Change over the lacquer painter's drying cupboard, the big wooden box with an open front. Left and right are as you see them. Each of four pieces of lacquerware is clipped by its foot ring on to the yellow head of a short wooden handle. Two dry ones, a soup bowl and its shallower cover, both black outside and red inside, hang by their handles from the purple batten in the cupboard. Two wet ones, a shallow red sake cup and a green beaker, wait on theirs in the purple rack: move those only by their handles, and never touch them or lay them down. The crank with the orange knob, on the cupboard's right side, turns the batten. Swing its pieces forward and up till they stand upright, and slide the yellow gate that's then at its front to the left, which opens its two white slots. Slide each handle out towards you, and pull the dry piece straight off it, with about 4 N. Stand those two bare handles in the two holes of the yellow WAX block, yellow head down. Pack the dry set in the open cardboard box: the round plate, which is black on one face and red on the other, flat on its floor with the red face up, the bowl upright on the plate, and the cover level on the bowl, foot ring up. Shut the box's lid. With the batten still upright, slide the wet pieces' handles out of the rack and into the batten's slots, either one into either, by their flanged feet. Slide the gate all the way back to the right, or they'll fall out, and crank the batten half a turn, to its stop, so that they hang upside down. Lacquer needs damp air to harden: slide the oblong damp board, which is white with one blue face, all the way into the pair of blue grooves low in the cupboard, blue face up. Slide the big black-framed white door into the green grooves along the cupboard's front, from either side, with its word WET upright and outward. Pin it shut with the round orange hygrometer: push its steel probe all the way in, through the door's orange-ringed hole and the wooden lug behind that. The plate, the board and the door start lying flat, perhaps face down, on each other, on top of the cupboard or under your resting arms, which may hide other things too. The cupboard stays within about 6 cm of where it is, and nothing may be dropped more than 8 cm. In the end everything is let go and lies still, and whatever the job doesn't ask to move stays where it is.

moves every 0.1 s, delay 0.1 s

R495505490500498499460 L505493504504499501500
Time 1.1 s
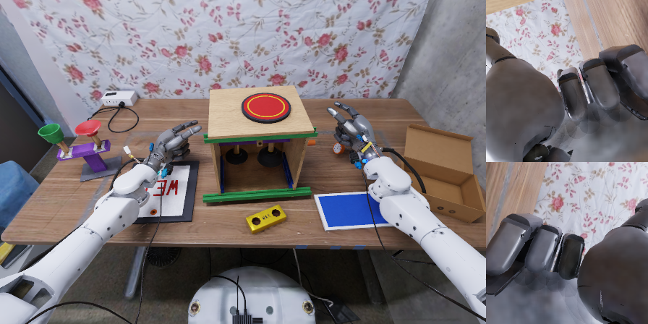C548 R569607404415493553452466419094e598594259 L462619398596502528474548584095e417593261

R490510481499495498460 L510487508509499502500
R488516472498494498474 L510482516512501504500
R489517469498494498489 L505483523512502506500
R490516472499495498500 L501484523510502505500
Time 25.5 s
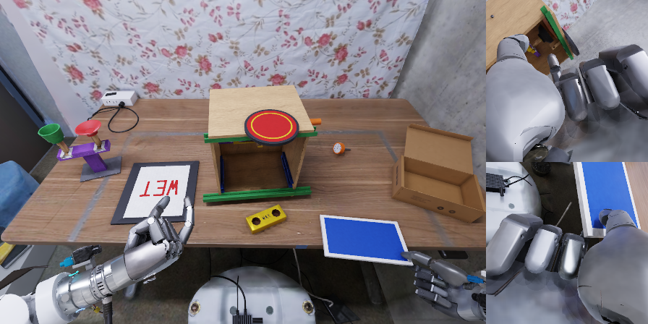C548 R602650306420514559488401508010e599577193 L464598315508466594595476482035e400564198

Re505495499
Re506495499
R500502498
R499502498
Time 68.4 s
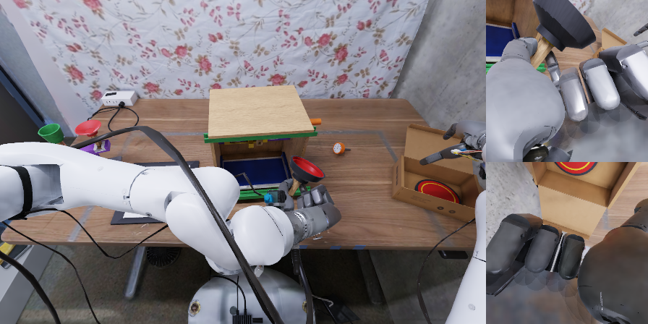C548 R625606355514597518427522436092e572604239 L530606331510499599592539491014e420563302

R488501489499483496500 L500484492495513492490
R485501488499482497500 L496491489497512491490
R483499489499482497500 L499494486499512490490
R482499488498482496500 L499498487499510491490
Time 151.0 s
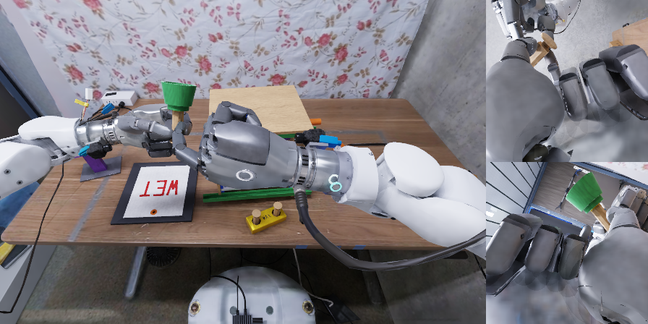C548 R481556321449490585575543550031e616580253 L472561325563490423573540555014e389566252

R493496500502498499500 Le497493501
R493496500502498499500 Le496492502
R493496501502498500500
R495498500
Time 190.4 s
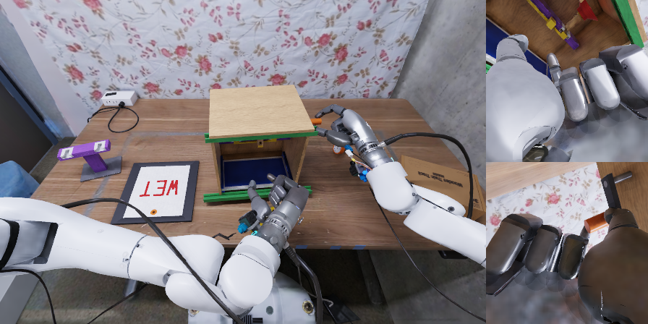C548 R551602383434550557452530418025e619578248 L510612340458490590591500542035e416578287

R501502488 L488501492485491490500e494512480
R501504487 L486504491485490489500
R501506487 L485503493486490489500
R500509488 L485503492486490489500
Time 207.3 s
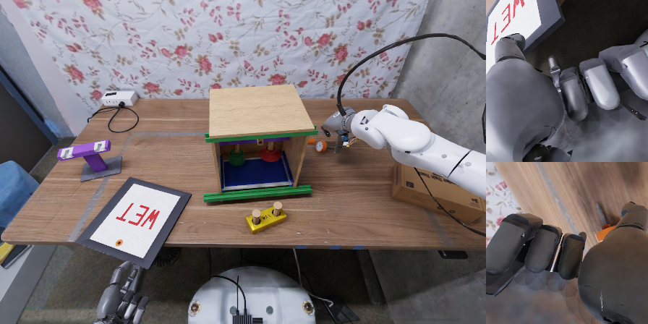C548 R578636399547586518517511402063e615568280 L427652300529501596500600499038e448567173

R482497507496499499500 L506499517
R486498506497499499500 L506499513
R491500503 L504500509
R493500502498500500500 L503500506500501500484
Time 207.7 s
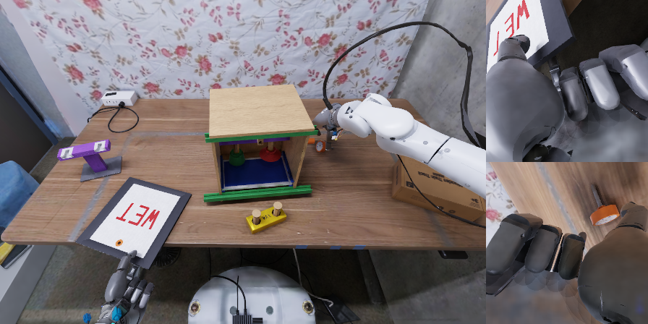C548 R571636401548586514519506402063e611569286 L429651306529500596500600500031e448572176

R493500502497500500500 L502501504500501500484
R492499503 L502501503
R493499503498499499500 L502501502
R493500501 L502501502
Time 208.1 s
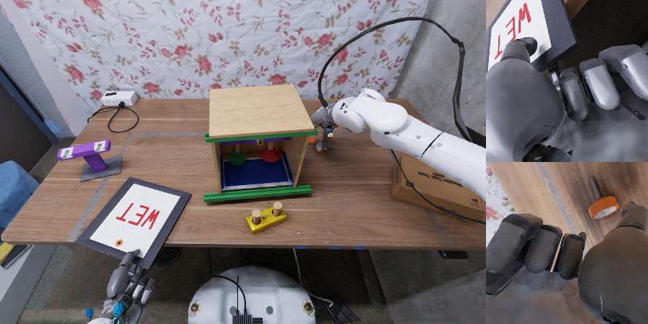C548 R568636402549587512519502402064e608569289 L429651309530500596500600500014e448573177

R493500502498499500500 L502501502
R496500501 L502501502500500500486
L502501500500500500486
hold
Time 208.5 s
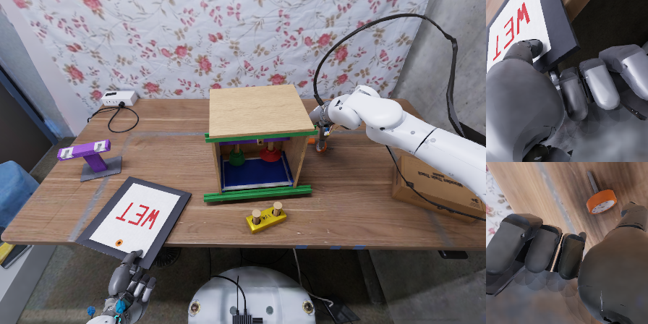C548 R566635402549587510520500402064e607568291 L430651309530500595500600500001e448574177

hold
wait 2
R505510502 L500497500
R510518504 L500494500
R510516502 L500495500
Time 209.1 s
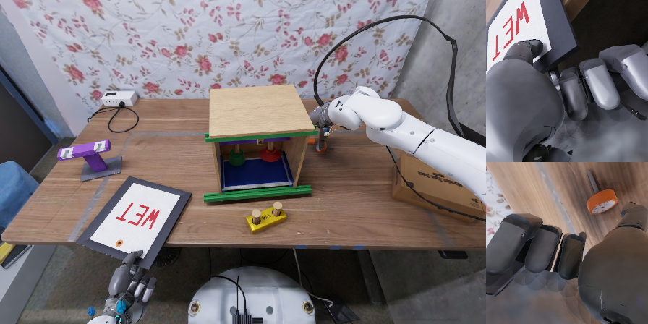C548 R567637403548587511521500402064e606569291 L430650309530500596500600500001e448574177

R508514500 L500491499
R506513501 L500488498
R507513500 L500487499
R504509499500501500489 L500490498
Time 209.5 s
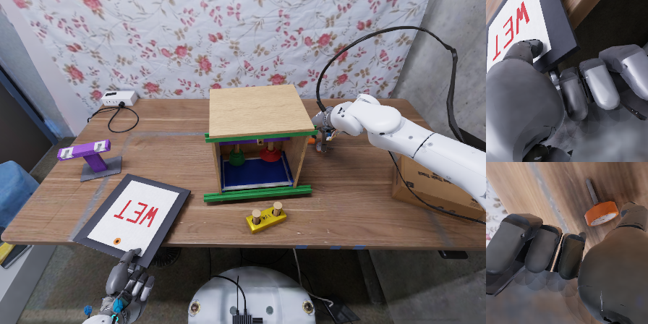C548 R570642404549587510520500402064e606569291 L430647309530500596500600500001e448572176

R502505499500501500489 L500491499
R501504500 L500492499
R502503500 L500492499
R502503500 L500492499
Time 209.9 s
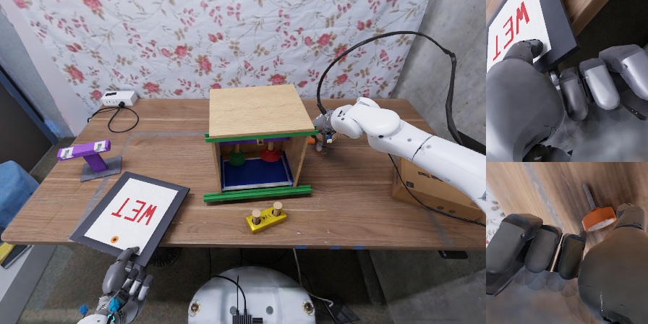C548 R571644404549587510520500402055e605570290 L430643309530500596500600500001e448571175

R502503500 L500493499
R502503500500500500460 L500496499
R501502500500500500460
R500501500500500500465
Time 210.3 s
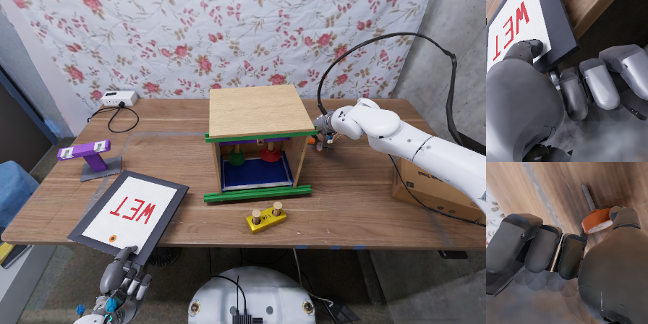C548 R571645404549587510519500402039e605570290 L430641308530500596500600500001e448569174

R500501499500500500465
R500501499500500500465
hold
L498497499503504502500
L496494498507507504500
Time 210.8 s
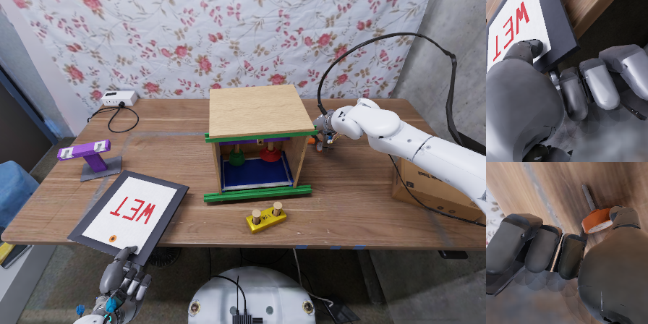C548 R571645404549587510519500402039e605570290 L430641308530500596500600500001e448569174

L491493496509510507500
L489493495511511508500
L487492495512512509500
L487494495512512509500
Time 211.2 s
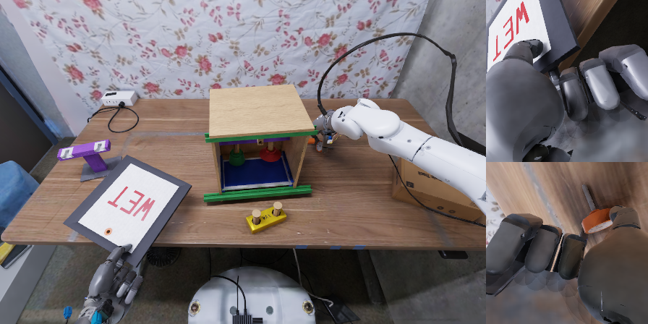C548 R571645404549587510519500402039e605570290 L428636308545488589492598517001e441566172

L486494497513511509500
L486494498513511508500
L487493500513511508500
L486492501513511509500
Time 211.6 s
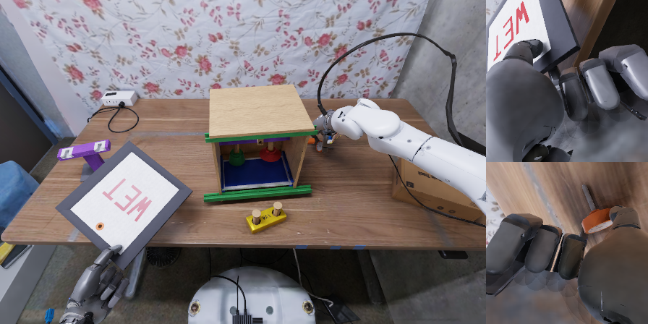C548 R571645404549587510519500402039e605570290 L423633307561478576486592537001e435566174

L487492503513511509500
L486492504513511510500
L487491505514511510500
L487490505514511510500
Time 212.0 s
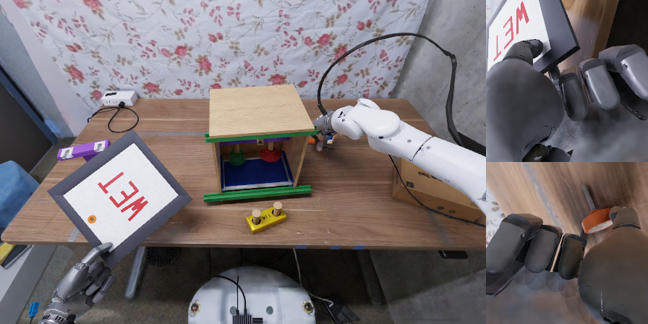C548 R571645404549587510519500402039e605570290 L419629307575474560482581557001e429571179

L488490506513510510500
L488490507513510510500
L489488509513510511500
L489487510513510512500
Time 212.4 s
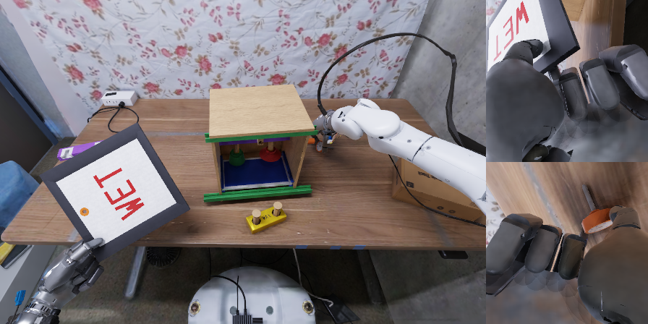C548 R571645404549587510519500402039e605570290 L416625308586475545482568571001e424577187

L491486511513510512500
L492486511513509512500
L493484512513509513500
L493483513513509513500
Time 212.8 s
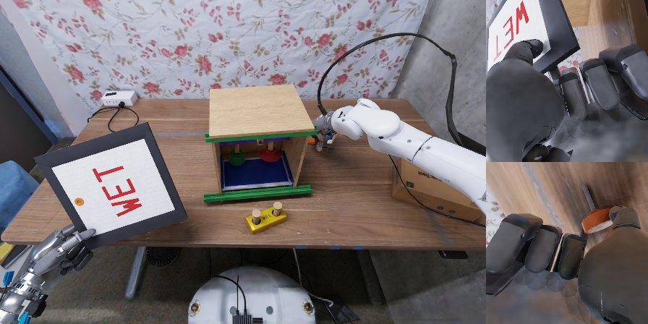C548 R571645404549587510519500402039e605570290 L413619312595485526484548586001e418583199

L494482514512509514500
L495482514511508514500
L497480514511508515500
L498480515511508515500
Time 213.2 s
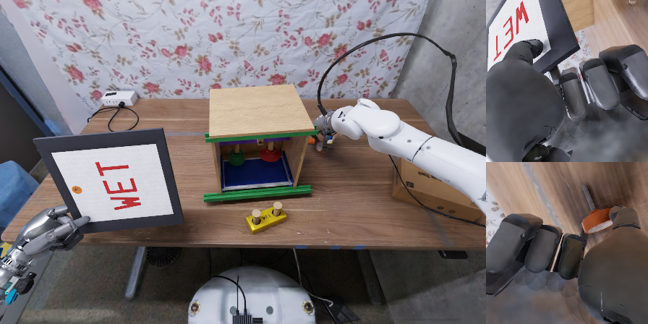C548 R571645404549587510519500402039e605570290 L411613316599499514487533593001e413585208

L499478515510507516500
L501478516510507517500e480490517
L503477516509506517500e479487514
L504479516508506518500
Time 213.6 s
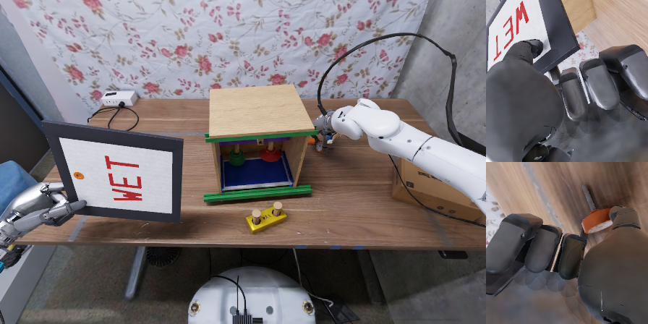C548 R571645404549587510519500402039e605570290 L411604322597523504492516598001e405583216

L506479514507506518500
L505476516508505518500
L507476515507504519500
L507477515506503519500
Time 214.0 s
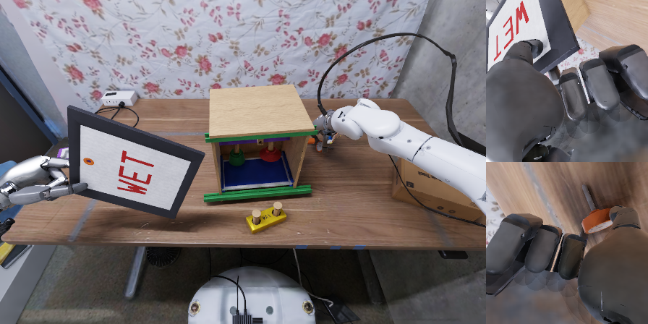C548 R571645404549587510519500402039e605570290 L414596328588547501497505600001e399578220

L508479513505503519500
L509481513504502520500
L510481513504501520500
L510481512504501520500
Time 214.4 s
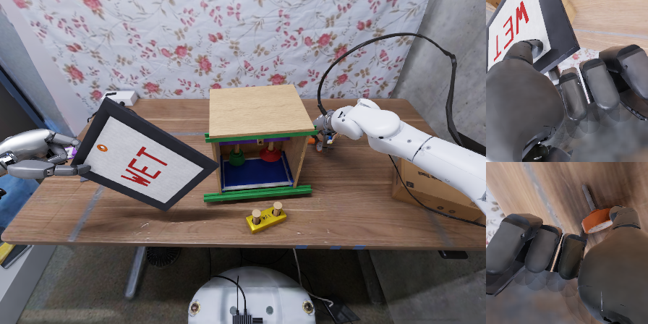C548 R571645404549587510519500402039e605570290 L417589334572569502499499600001e394571220

L510484510502501520500
L510486510502500520500
L511488509502499519500
L511490508501498519500
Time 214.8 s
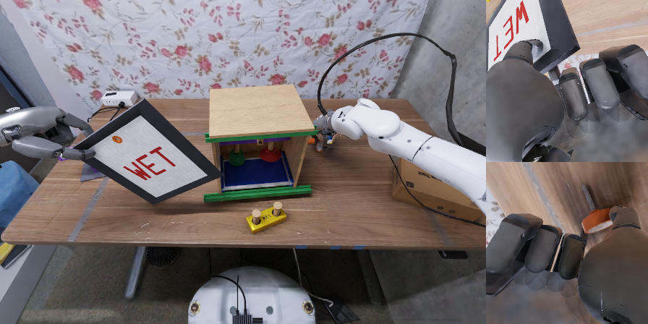C548 R571645404549587510519500402039e605570290 L420584338549587504499496600001e390565218

L511494507500498520500
L511496506500498520500
L511499504500497519500
L510502503500497519500
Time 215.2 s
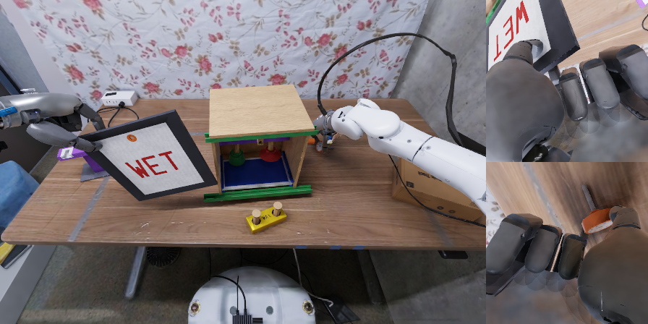C548 R571645404549587510519500402039e605570290 L424583342523597505496496600001e388560218

L509505501499497517500
L508506500499497514500
L506507499499499507500
L506509499
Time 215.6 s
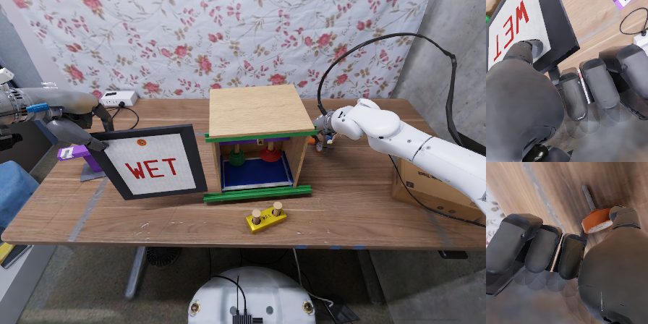C548 R571645404549587510519500402039e605570290 L426584343502600505492496600001e386556219

L503509500
L502508500
L502508500
L502508500
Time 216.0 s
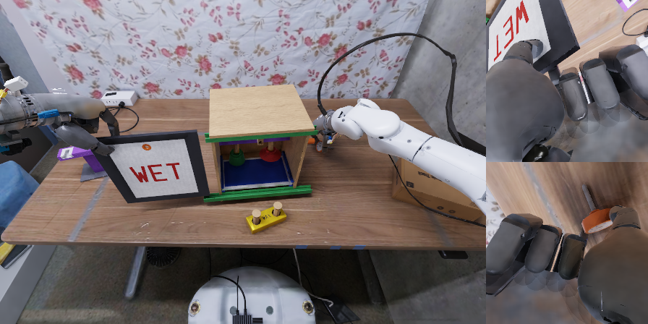C548 R571645404549587510519500402039e605570290 L427587343501600504492496600001e386555219

L501506500
L500503500
hold
hold
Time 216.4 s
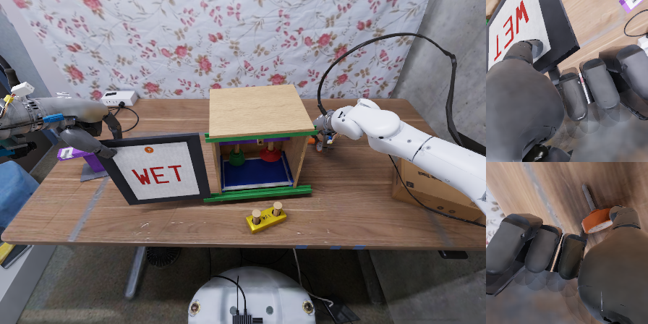C548 R571645404549587510519500402039e605570290 L428589342501600504492496600001e386556219

hold
L501501502501501500500
L503502503502502500500
L503504502
L502506501
L502506501
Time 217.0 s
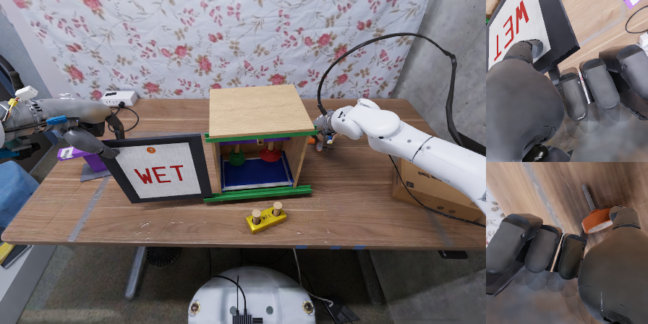C548 R571645404549587510519500402038e605570290 L429590343501600505494495600001e386556219

L502507500
L501506500
L500504500
L503503500
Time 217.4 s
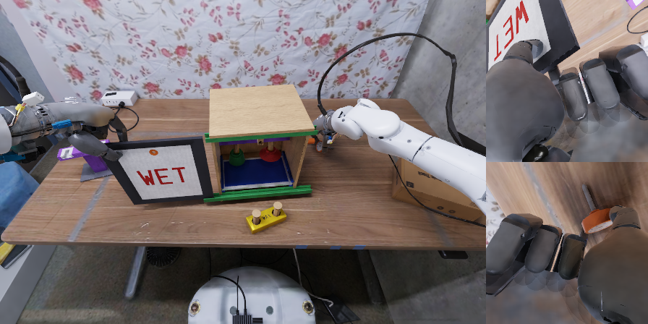C548 R571645404549587510519500402038e605570290 L430592344501600506494494600001e386556219

L507502500
L516502500
L521500501
L530499501
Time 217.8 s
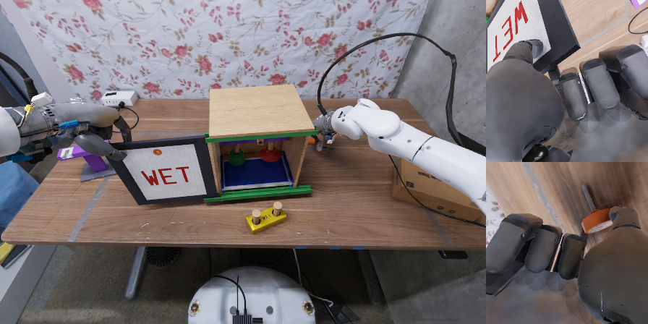C548 R571645404549587510519500402038e605570290 L432592344501600506493494600001e386556220

L536499503
L525499501
L525499501
L530500503
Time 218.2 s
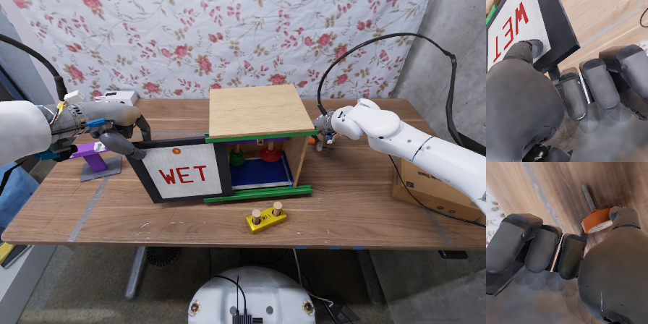C548 R571645404549587510519500402038e605570290 L443592345501600505493495600001e384554227

L535500502
L537501501
L538501501
L536501500e499490537
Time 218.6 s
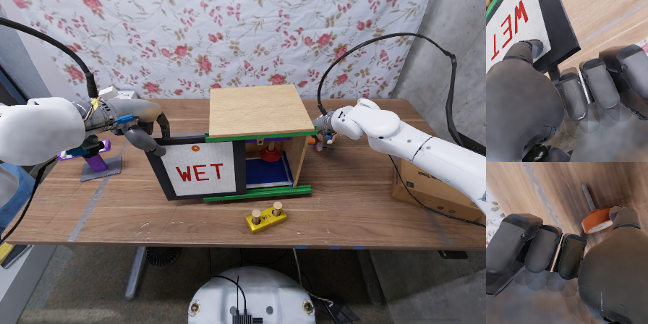C548 R571645404549587510519500402038e605570290 L456592347501600506492494600001e382549237

L520502499e502505521
L517501499
L518501500
L519501499
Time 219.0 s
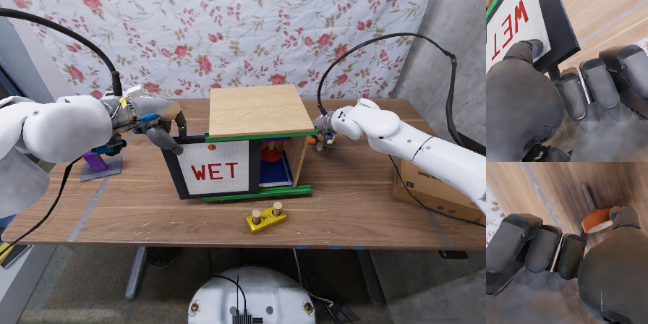C548 R571645404549587510519500402038e605570290 L464592348501600506493494600001e382548247

L515502499e505518517
L512501500e507529512
L510502499
L508501499
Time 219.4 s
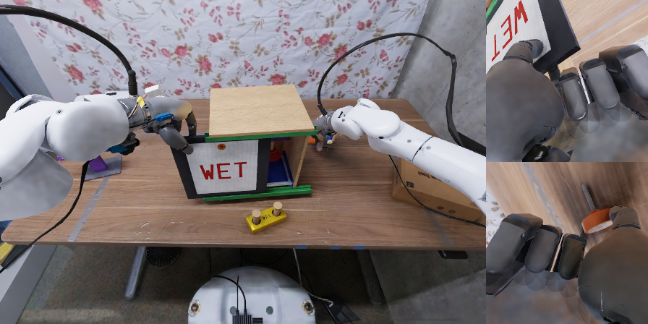C548 R571645404549587510519500402038e605570290 L469592348500600506494494600001e383551253

L508501499
L509502499e507519507
L509502499e508521506
L509502499
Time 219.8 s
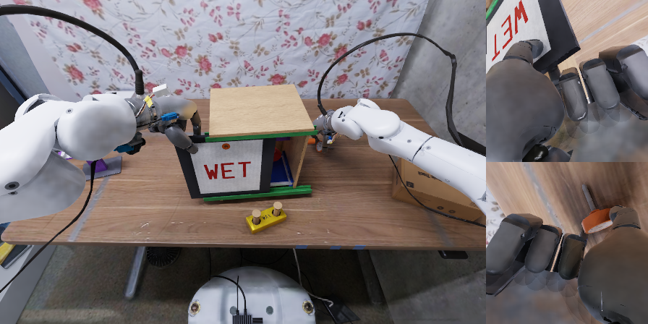C548 R571645404549587510519500402038e605570290 L471592348500600506494494600001e385555256

L505501499
L502501498
L500502499
hold
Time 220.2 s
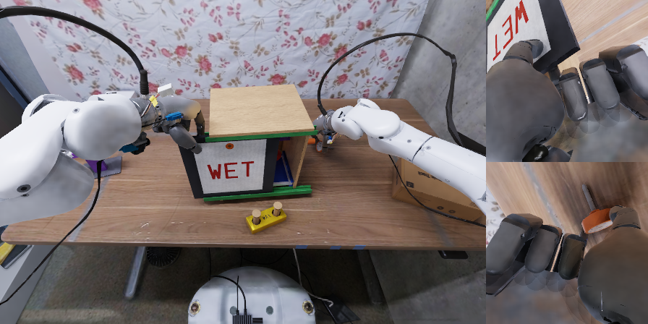C548 R571645404549587510519500402038e606570290 L474592348501600506494494600001e386558258

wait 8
R500496500 L500501499500500500526
R500492500 L500501499500500500526
R500481501 L495500499500500500515
R500471504 L490497501
R501460504504496503490 L482495502e497501478
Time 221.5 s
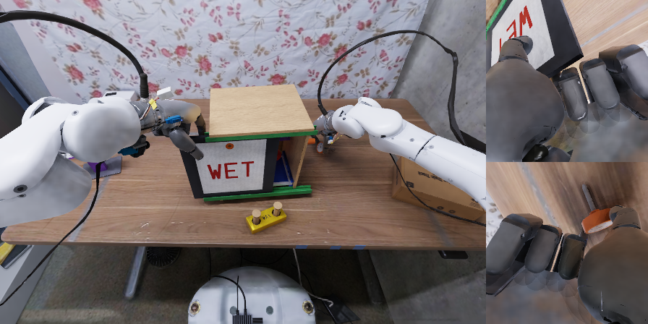C548 R571643402549587508520498402038e607569289 L473593347502600504495496600023e386558255

R502455501505493506490 L477495502e498504471
R505460499504494506490 L477497501
R504462494504494506490 L478497501
R504462489505494505490 L478497501
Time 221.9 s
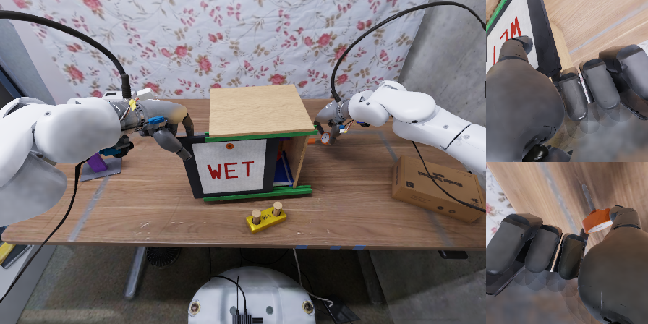C548 R572630400541590514527502404038e615563285 L466593347501600504495496600023e385558246

R506460487506494505490 L477498501
R502472493504496503490 L484498502
R503474491504496502490 L491498502501499496500
R502470484505495503490 L496498502500500492500
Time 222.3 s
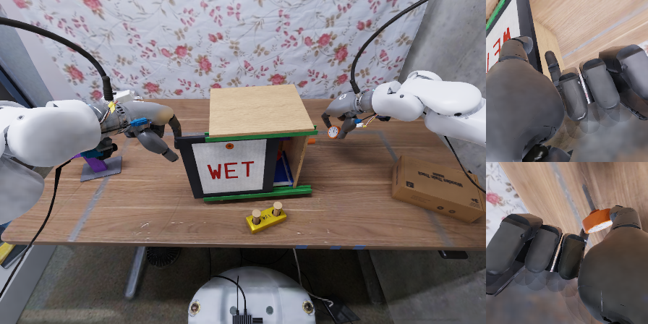C548 R574620394535592520534508406038e623557278 L459593346502600505495496600023e385560238

R506464481506494503490 L495499502500499490500
R502474489505496502490 L496497503501499494500
R501477487505496502490 L497499502501499493475
R500473480505494503490e511478474 L499500502501499490475
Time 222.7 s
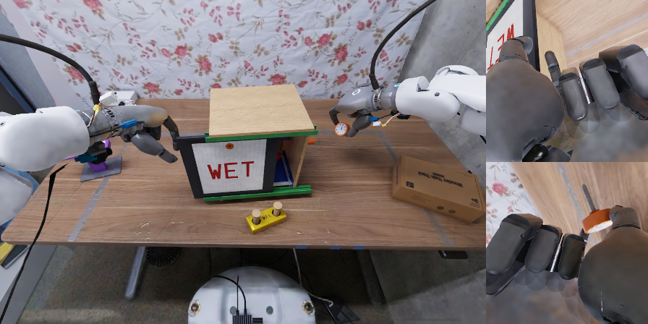C548 R575611386529592527539514409038e629548269 L459594346514599503494497600014e388566232

R504468478506494502490e511467471 L497503502500499489500
R501477487505496501490 L497501502500499493500
R499480485505495500490 L496501503500499493500
R497477477506494502490 L498501502501499490500
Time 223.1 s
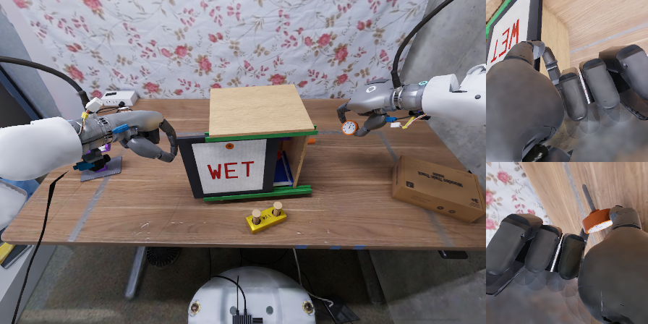C548 R577603379525591533544519412038e633539261 L459596345525597502494499600000e391570228

R498470471507492502490 L496504502501499489500
R500473479506494501490e498536467 L496502502501499493500
R500471474507493501490e495546464 L496502503501498493500
R498471474509492502490 L497502502501499490500
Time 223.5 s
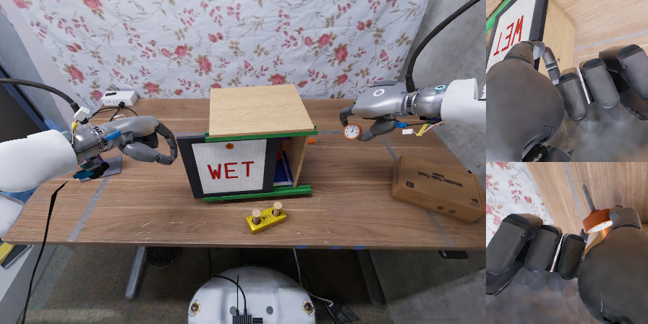C548 R574598369519590539553524418038e633547249 L459597345539592502494500600000e395574223

R493472473509491502490 L496505502500499488500
R497481484506495501490 L496503503501499493500
R493485485507493500490 L496503502501499492500
R486486478508490500490 L497503502501499489500
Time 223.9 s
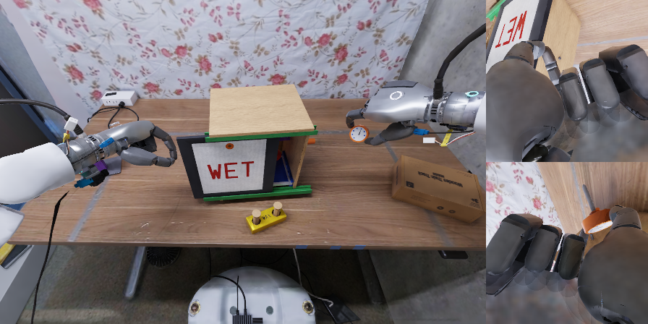C548 R572592359513587547559531426038e631556239 L458599345550587503493501600000e398577221

R484488475507490500490 L495506502501498489500
R482490478508489499490 L497504502502498488500
R478493478509487499490 L498503502502498486500
R481495483507489499490 L498503503501499489500
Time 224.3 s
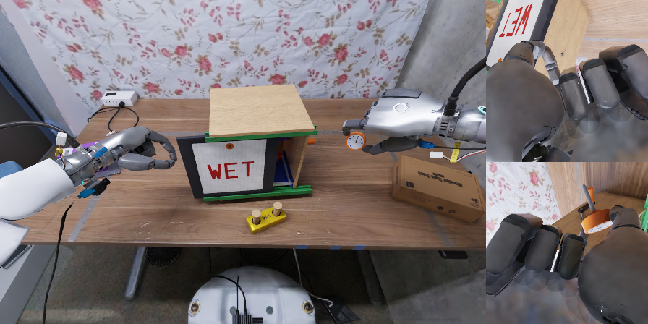C548 R565589348504582558571538441038e628562232 L458600345566575505492500600000e402581218

R480497485507489499490 L498501503501499491500
R475499485509487498490 L500499503502499490500
R479499488506490499490 L500500503501499493500
R478500489506489498490 L502500503
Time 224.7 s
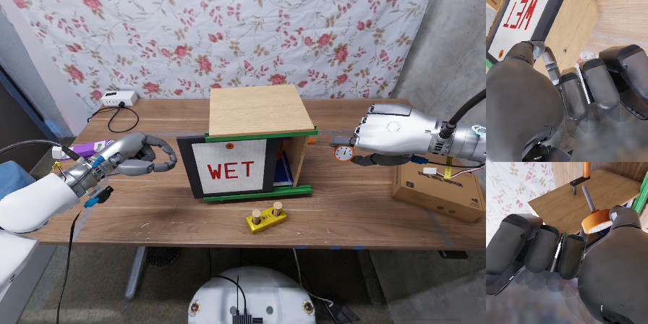C548 R556591341496576564581541457038e626565229 L458601345576565506492501600000e406584218

R474502488509486497490e494513504 L505497503
R480500490506490498490e494511503 L504497503
R481497491507490498490 L505497503
R479498490510486496490 L507497504
